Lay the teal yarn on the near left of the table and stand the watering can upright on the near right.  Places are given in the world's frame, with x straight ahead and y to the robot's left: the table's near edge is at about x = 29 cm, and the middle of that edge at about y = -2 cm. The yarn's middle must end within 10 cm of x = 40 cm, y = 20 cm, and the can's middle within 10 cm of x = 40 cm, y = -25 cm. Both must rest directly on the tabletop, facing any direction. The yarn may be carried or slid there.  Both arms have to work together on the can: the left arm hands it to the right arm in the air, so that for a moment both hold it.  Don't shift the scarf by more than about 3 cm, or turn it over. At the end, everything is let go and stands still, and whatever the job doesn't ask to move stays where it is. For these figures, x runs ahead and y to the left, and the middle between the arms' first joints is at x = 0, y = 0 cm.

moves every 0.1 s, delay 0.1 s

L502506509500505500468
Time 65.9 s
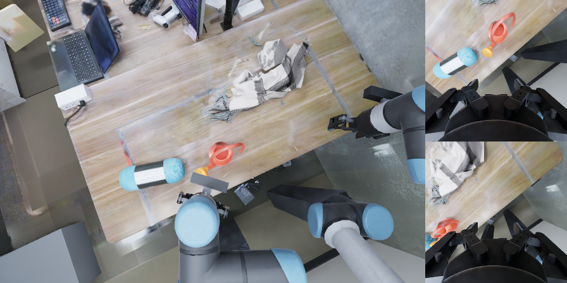C580 R606664288498600501596502473085 L494667233501600501596500471084

L504511517500511500468
L508521532499520500470
L511528539499525501485
L514536549499531501500
L515538552499534501500
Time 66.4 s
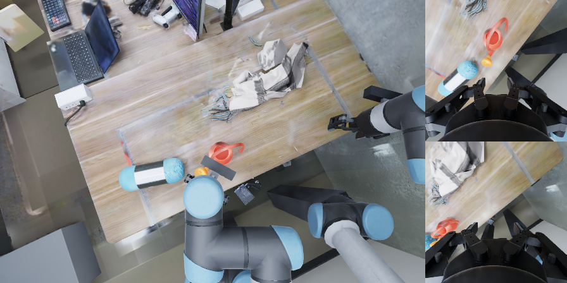C580 R606664288498600501596502473085 L498675247500600501583501444053

L515541555498533500500
L515541554499530500500
L513538548499518500500
L512534542500508500500
L509525530
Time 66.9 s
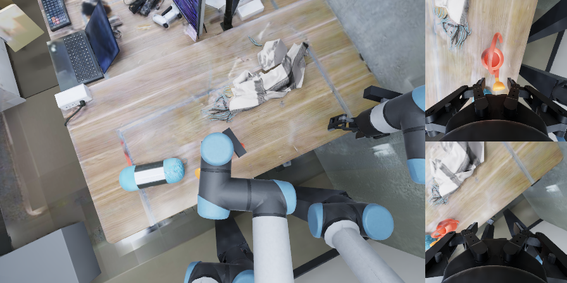C580 R606664288498600501596502473085 L504694272500600500557500418053

L506519521
L503509509
L502505504
hold
hold
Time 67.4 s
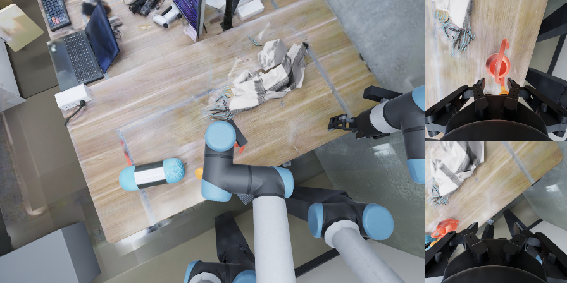C580 R606664288498600501596502473085 L505697276500600500556500417053

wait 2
L501510498
L501520496499499501500
L501526496
L501525497
L500521498
L500518497
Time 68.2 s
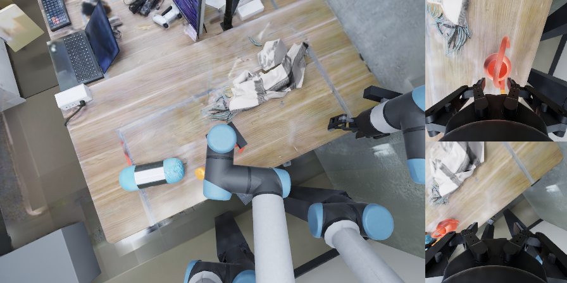C580 R606664288498600501596502473085 L506706276500600500557500418053

L500512497499500500460
L500507497499500500460
L500504498499500500460
L500503498500500500464
L500503498500500500478
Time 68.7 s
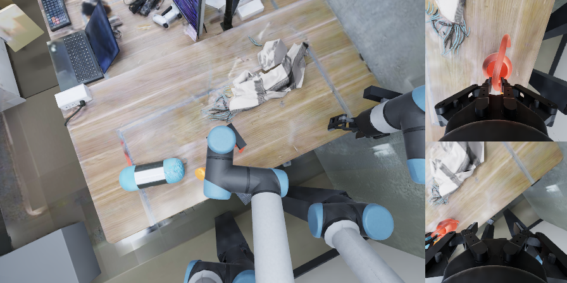C580 R606664288498600501596502473085 L506709275500600500557500418015

L500503498500500500485
L500503498499500500485
L500503498499500500485
L500502497
L500502497
L500502497
L500503498
L500502498
L500502498
L500502498
L500502498
R493501502497503503468 L500492498
R485501503494507505468 L500483498
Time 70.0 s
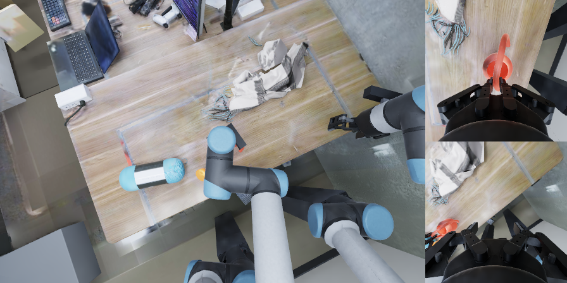C580 R605665288496600499596503471077 L506707275500600499557500418015

R474502506490512509468 L500466498
R467502507488515511483 L500456499
R462502509486517513500 L505444504
R461502508485518514500 L511440508
R461502509485518514500 L525446518
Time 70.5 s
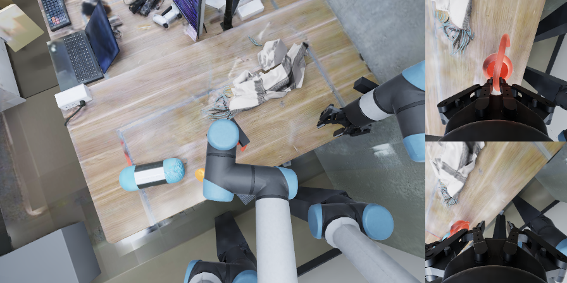C580 R590666291475595482584511447052 L509686277500600499557499418015

R461502509485518514500 L535456525
R461501510485518513500 L540475528
R461501509485518513500 L537486526
R461501510486518513500 L528497520
R461502510486518514500 L521499515
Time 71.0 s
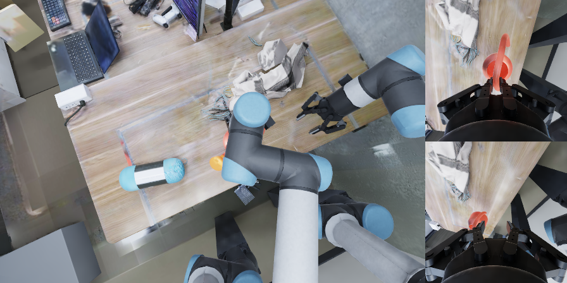C580 R572667295449581472562512423052 L524677288500600499557500418015

R461502509485518514500 L510500507
R461503509485518514500 L505499503
R463502509485517513500
R465503508486516512500
R473502506489512509500
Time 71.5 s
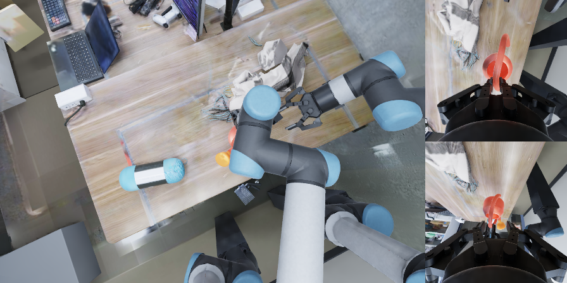C580 R555667300427562472538503407052 L526677289500600499557500418015

R480502504492509507500
R490501502496504504500
R496501500
hold
hold
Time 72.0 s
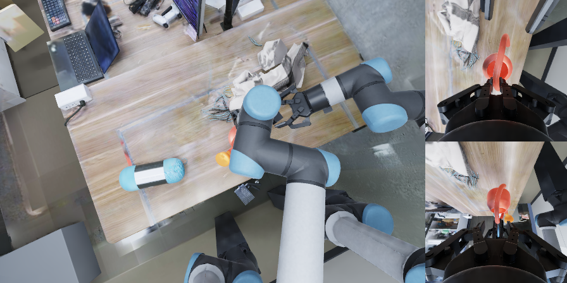C580 R552668300422557473532500405052 L526677289500600499557500418015

hold
R493506497
R487511495
R480516492499499500500
R478518492
R480516492
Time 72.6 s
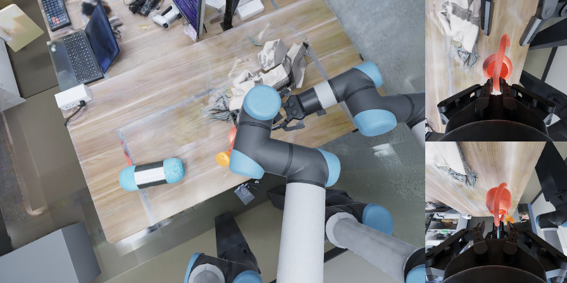C580 R545673298423557472533499406052 L526677289500600499557500418015

R483513493
R488509495
R489508496
R494505497499499500460
R496503498499499500460
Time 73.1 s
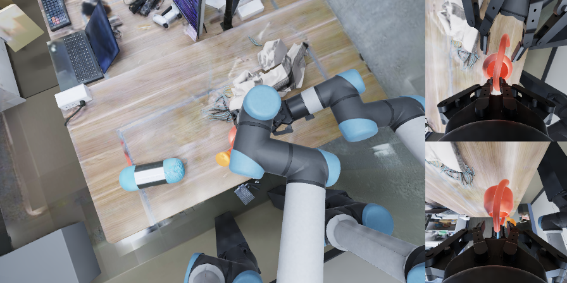C580 R540677296423557472534499406045 L526677289500600499557500418015

R499501499500500500460
R499500500500500500463
R499500500500500500477
R499500500500500500486
R498500500501500500486
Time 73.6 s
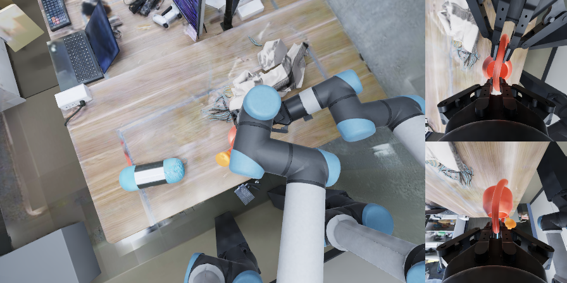C580 R540677296423557472534499406014 L526677289499600499557500418015

R499500500500500500486
hold
hold
hold
hold
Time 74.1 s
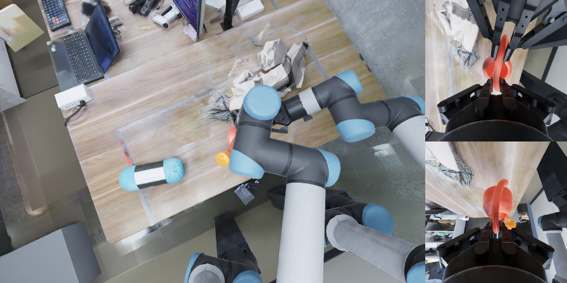C580 R540677296423557472534498406014 L525677289499600499557500418015

L501500500500500500538
L501499500500500500538
L501499500500500500538
L500499500500500499527
L500500500500500500516
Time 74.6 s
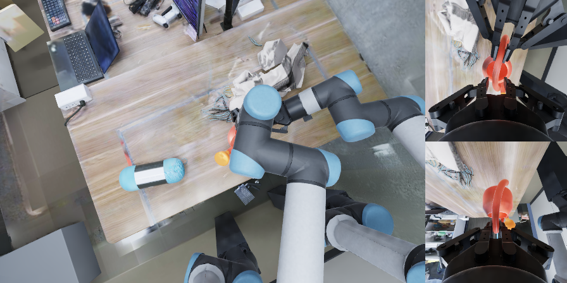C580 R540677296423557472534498406014 L526677289500600499557500418049

hold
hold
hold
hold
L499490500
L499480500
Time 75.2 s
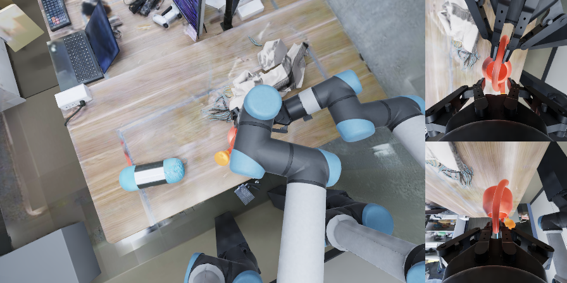C580 R539677296423557472534498406014 L526676289499600499557500418053

R511502503 L494466497
R522505506 L489459495
R541509511501500499490 L479460490
R552511513 L472468487
R562513516 L473480487
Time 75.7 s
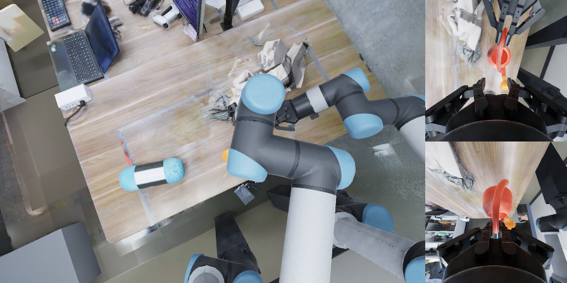C580 R552680299423558472534499406014 L520660286499600499557500418053

R564514516502500499490 L479486491
R565514517 L490493495
R565513517 L495496498
R565514517
R565516516501500499490
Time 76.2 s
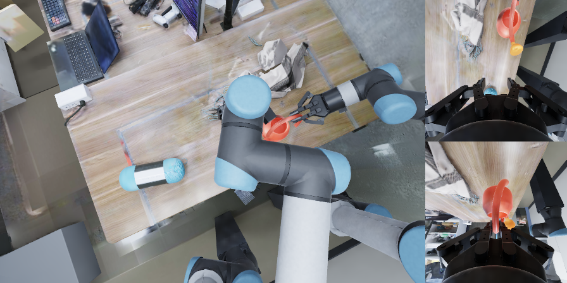C580 R580686307424559473534500406014 L515656284500600499557500418053

R561525515
R558532515
R547539512
R538541509
R524534505
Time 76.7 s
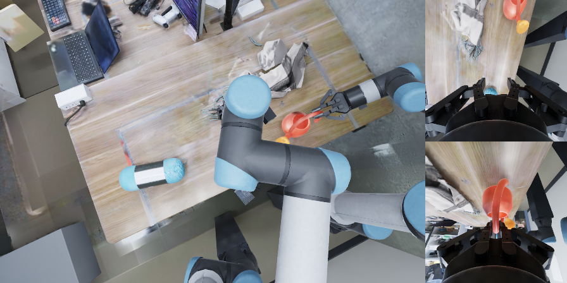C580 R604700314424560473534501406014 L514656284499600499557500418053

R517525503
R510516501
R508514500
R505508499
R503505498
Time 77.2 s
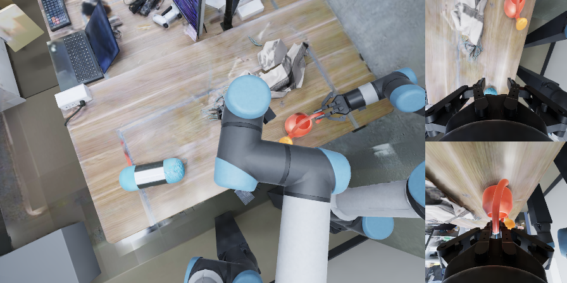C580 R609708315424560473534501406014 L514656284499600499557500418053

R501501497
R501501498
R501501498
R501501498
R501501498
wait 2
R500500499501500499539
R501500499501500499539
R501500499500500500539
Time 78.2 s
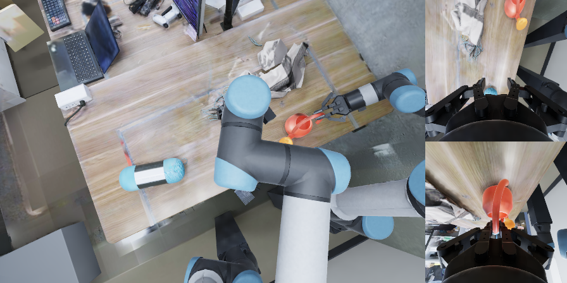C580 R609708315424560474534501406029 L514656284499600499557500418053

R501500499500500500529
R500499500500500500518
R500499501500500500506
hold
hold
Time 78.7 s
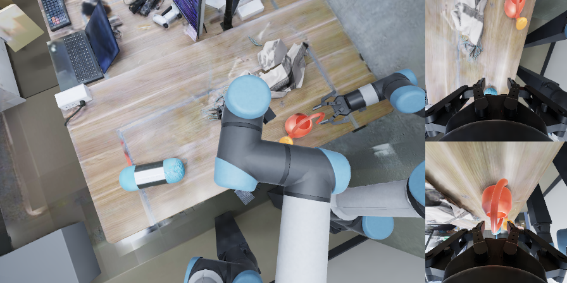C580 R610708315424560473534501406053 L514656284499600499557500418053

hold
hold
R508494503 L491506496500502500532
R515488506 L481512493500504500532
R525477509 L465522487500506499530
R529471510 L456527483500508499518
